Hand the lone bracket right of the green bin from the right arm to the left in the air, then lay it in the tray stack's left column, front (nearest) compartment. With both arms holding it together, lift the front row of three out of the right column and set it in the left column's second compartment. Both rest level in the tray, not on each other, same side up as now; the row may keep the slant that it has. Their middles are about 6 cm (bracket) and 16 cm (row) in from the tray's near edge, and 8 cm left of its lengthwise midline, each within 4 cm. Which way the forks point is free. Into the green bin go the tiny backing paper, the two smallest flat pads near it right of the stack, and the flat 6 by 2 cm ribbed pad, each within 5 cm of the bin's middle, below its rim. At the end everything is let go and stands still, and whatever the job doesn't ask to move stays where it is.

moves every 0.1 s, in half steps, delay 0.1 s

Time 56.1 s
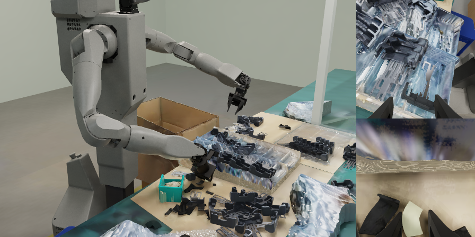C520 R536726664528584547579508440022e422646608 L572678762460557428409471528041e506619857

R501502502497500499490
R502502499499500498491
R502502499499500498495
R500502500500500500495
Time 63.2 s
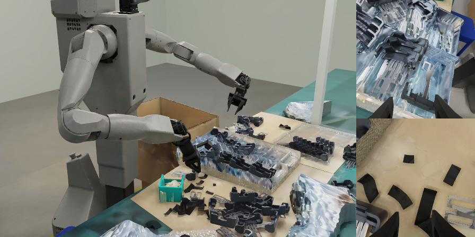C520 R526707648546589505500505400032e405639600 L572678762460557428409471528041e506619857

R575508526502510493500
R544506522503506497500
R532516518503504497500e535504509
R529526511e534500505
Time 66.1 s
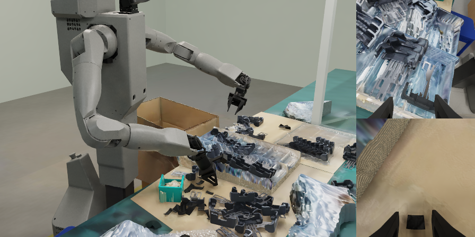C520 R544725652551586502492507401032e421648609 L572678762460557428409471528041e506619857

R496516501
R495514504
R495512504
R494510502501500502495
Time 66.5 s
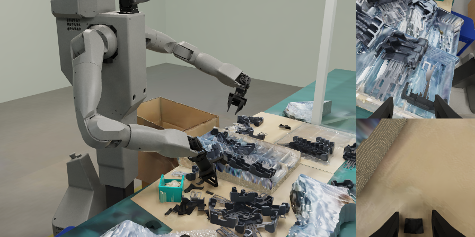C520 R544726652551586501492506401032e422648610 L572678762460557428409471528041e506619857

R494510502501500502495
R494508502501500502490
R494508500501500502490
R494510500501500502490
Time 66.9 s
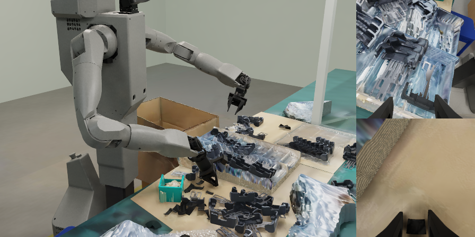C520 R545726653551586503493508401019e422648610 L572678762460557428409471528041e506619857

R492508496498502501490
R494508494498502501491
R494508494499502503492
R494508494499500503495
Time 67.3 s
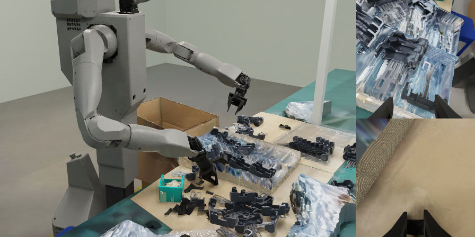C520 R545726654551586503492508401016e422648610 L572678762460557428409471528041e506619857

R494508496498500501505
R494494496
R495480498
R496458499
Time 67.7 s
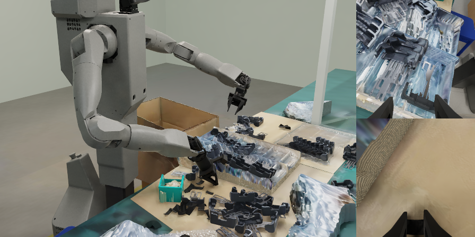C520 R544726653551586501492506401016e421648610 L572678762460557428409471528041e506619857

R501438502
R507448502
R509470501
R508486504
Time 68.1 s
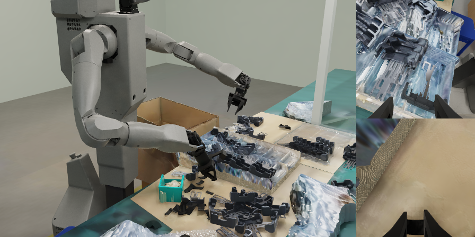C520 R543720653550586502492507401016e420646608 L572678762460557428409471528041e506619857

R506490504
R506490504
R503492503
R504494501
R503496501
hold
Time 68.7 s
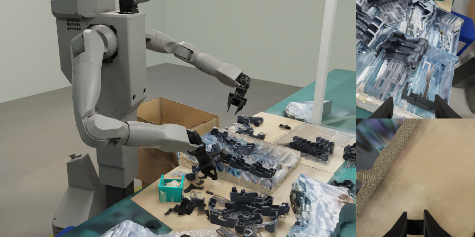C520 R543719653551586502492507401016e420646608 L572678762460557428409471528041e506619857

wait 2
R497482499
R497466499
R479454488501502502500
R462452478
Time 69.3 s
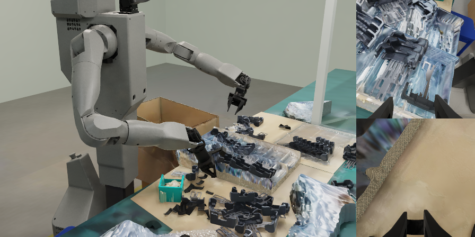C520 R542714654550587503492508401016e418644606 L572678762460557428409471528041e506619857

R443466472499504503500
R431484468498504507500
R424492472501504508500
R426490471500504506500
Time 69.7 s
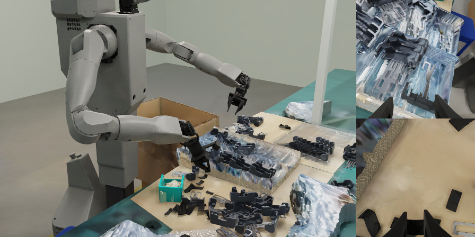C520 R531707649548588502490508401016e410638600 L572678762460557428409471528041e506619857

R429486468498504505500
R431484468
R432484469499504504500
R429486468500504506500
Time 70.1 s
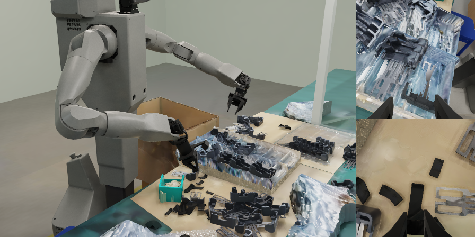C520 R518704643545589500487507401016e400631594 L572678762460557428409471528041e506619857

R430484470500504506500
R430484470499504504500
R430490470499504504500
R429498468499504504500
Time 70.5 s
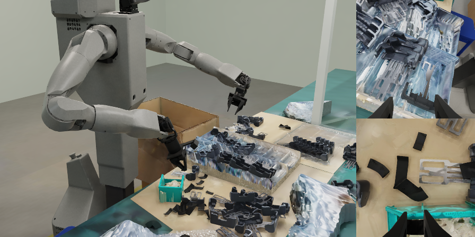C520 R505700638543590499484506401016e391622590 L572678762460557428409471528041e506619857

R447524477
R467540486499502504500
R481546494
R489542504
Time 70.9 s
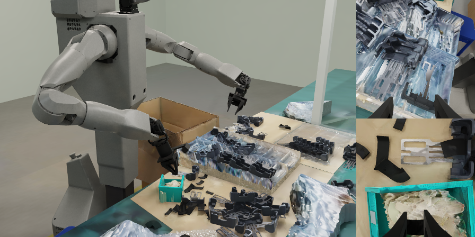C520 R498705634541591498483506402016e385617588 L572678762460557428409471528041e506619857

R494534502
R498528501
R499522503
R497522503
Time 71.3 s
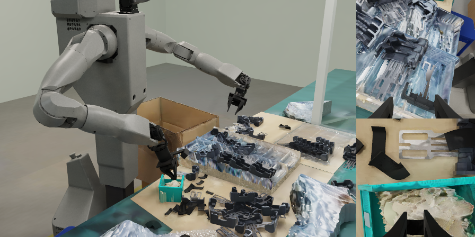C520 R498709633541591498483506402016e386619589 L572678762460557428409471528041e506619857

R497522503
R497522503
R497520503
R499514503500500500521
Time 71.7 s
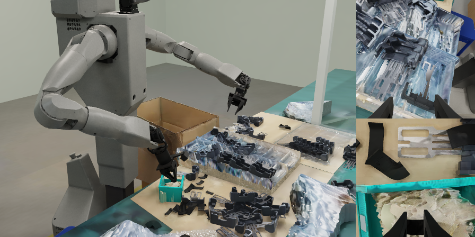C520 R498712634541591498483506402016e386620590 L572678762460557428409471528041e506619857

R498508501500500500521
R498506501500500500514
R496506501
R496506501
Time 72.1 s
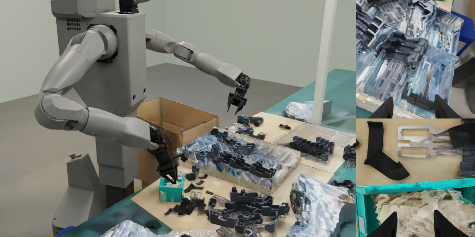C520 R498713634541591498483505402036e386621590 L572678762460557428409471528041e506619857

R496506501
R498504501
hold
hold
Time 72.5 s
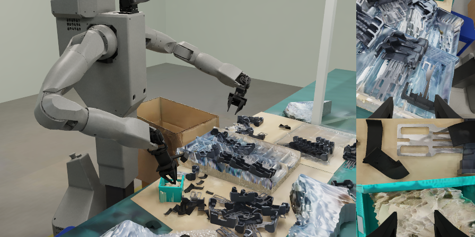C520 R497713634541591498483506402036e386620590 L572678762460557428409471528041e506619857

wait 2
R500484500
R498468501
R504444501
R510428498
R539440501498504501500
R557464511499504503500
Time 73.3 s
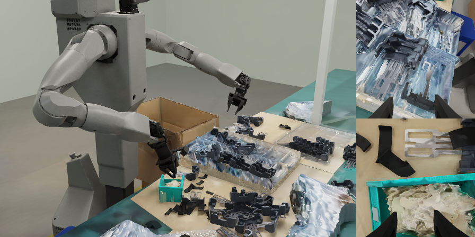C520 R498703634539592497481505402036e388620590 L572678762460557428409471528041e506619857

R573494525501504504500
R576506534503504503500
R576514528502504506500
R573512527502504506500
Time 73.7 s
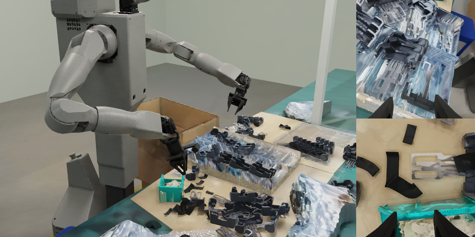C520 R511705638535594496478504403036e398628593 L572678762460557428409471528041e506619857

R577510525501504504500
R574510529501504504500
R547506519e557506509
R535514515501502502500e549496501
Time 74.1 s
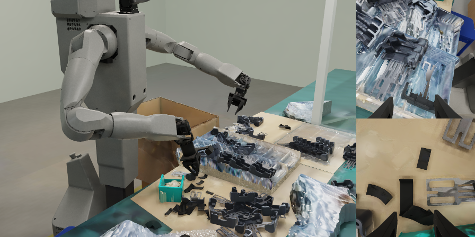C520 R522708642532595496475504403036e408636598 L572678762460557428409471528041e506619857

R535518502
R544514493
R525518504
R510520509e523492498
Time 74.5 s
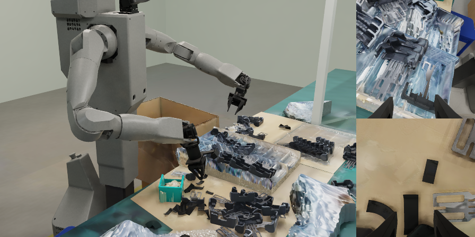C520 R528713643531595495474503404036e416637599 L572678762460557428409471528041e506619857

R501520504e518484491
R507510491
R518498485499504498500
R512504491
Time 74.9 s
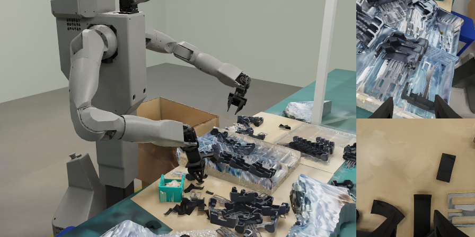C520 R527717645530595496475504403036e418637599 L572678762460557428409471528041e506619857

R506510498
R504510501e513488495
R504504501e512486493
R507494495
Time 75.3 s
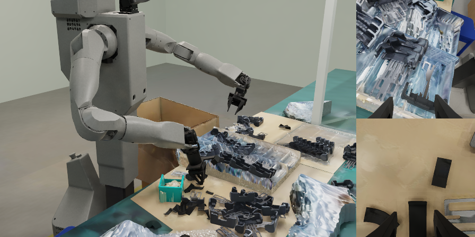C520 R526721646529596496474504403036e419636599 L572678762460557428409471528041e506619857

R514484493
R509488495
R503494497
R503496497
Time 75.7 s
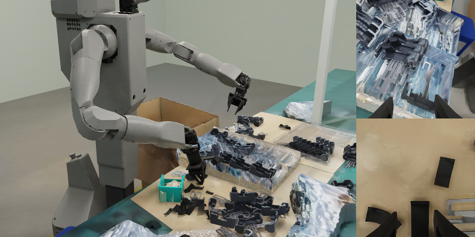C520 R527720645530595496474504404036e420635599 L572678762460557428409471528041e506619857

R504496499
R504496499
R502496499
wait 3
R501524496
R501546491
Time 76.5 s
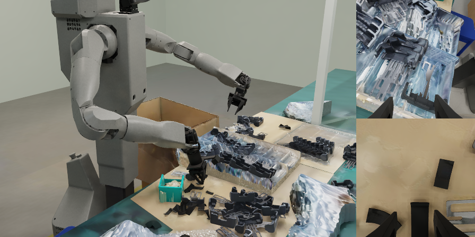C520 R528720645531595496474505404036e420636599 L572678762460557428409471528041e506619857

R498544488
R490534502
R491522510
R496514508
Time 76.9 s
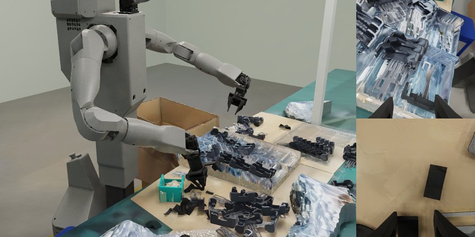C520 R529725642531595495473504404036e420637600 L572678762460557428409471528041e506619857

R497514503
R494518502
R494516502e506496498
R493512505e508492497
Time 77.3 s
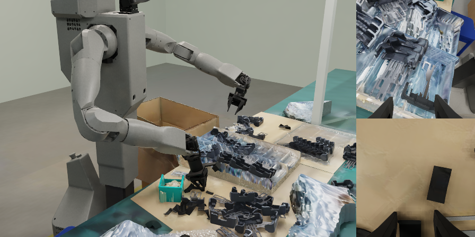C520 R529727642531595495473504404036e421637600 L572678762460557428409471528041e506619857

R495510504498498501495
R494510502500498500495
R494510502500500500490
R492510501499500503490
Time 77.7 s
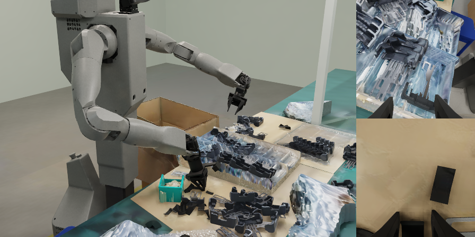C520 R529727643532595496474505404028e422636600 L572678762460557428409471528041e506619857

R493508498499500503490
R492508495499500503490
R492508496498500501490
R494508496498500501495
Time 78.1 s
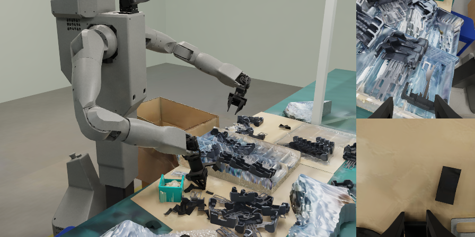C520 R530727644532595496474505404021e422636600 L572678762460557428409471528041e506619857

R493508498499500503495
R493494498499500503495
R492482496499500503505
R495460498
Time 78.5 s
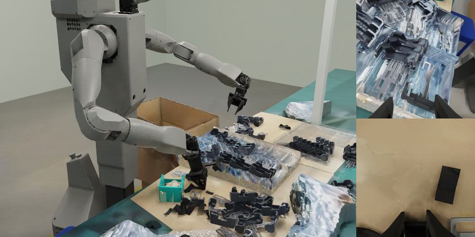C520 R529727643531595495473503404021e422636600 L572678762460557428409471528041e506619857

R502440499
R507452502
R512470498
R507488502
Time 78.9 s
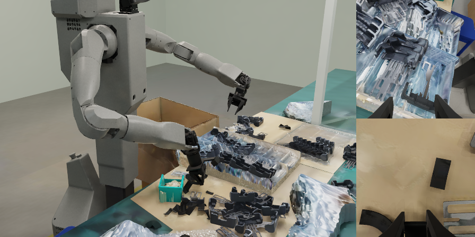C520 R529720643531595495474503404021e421634598 L572678762460557428409471528041e506619857

R503494501
R503494501
R503494501
R503494501
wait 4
R500484500
R500468500
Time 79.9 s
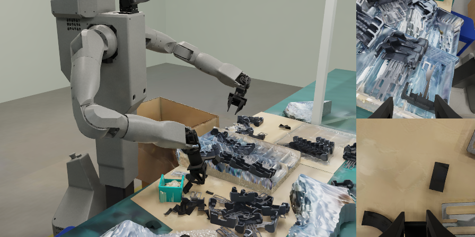C520 R528719644530595495474503403021e421633597 L572678762460557428409471528041e506619857

R497446499499496498500
R499432496499492498500
R487438492499480498500
R474452488499470498500e476444464
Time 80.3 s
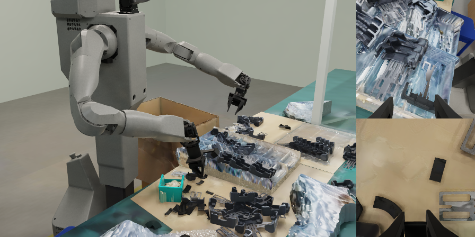C520 R526708644531595498481504402021e418628594 L572678762460557428409471528041e506619857

R465470485499464498500e473442465
R465478481497464499500
R472480480497466499500
R468486488500466500500
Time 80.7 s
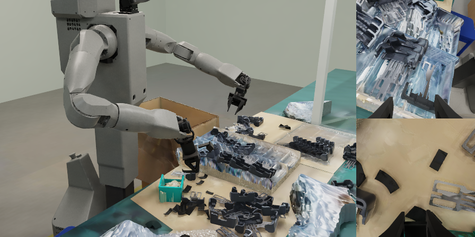C520 R520704643531595506508504400021e413619589 L572678762460557428409471528041e506619857

R462490490500466500500
R462490488497466499500
R466488487497466499500e482450481
R468486488497466499500e485450482
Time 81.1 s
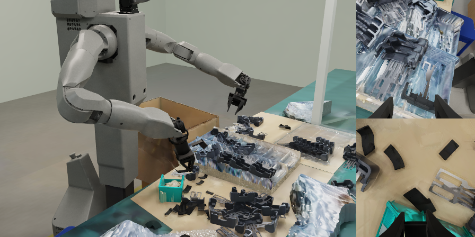C520 R511703642528595513532504405021e407613586 L572678762460557428409471528041e506619857

R470480487499462498500e481454483
R478474480499464496500
R476482481499466496500
R469488490499464498500
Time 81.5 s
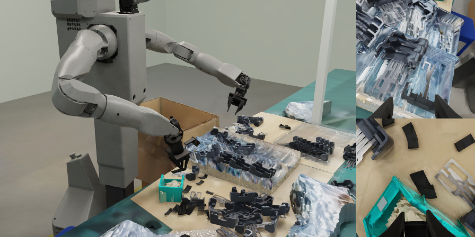C520 R505701640523595521556504417021e404605583 L572678762460557428409471528041e506619857

R468496493499464498500
R469502490499466498500
R481520490499476498500e482514504
R489534493499484498500e488528509
